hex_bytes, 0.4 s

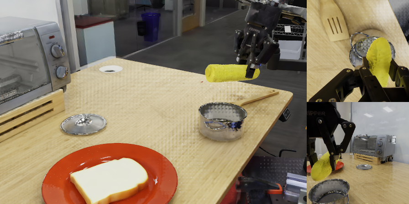R 227 267 794, -23 97 -9, 38 1 -92, 35. Camera 420, 0 40 91, 100 0 0

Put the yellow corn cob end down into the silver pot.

7FC81B8C47FFB3F7FAFF8
